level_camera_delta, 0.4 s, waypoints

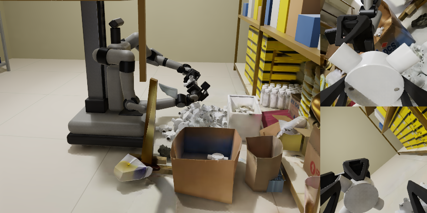R 247 525 1821, 34 -32 88, 76 65 -6, 89. L 211 535 1904, -1 33 -95, -54 79 28, 63. Camera 885, 0 34 94, 100 0 0

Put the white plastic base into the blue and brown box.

R497494489514497498500 L515483486488495507460
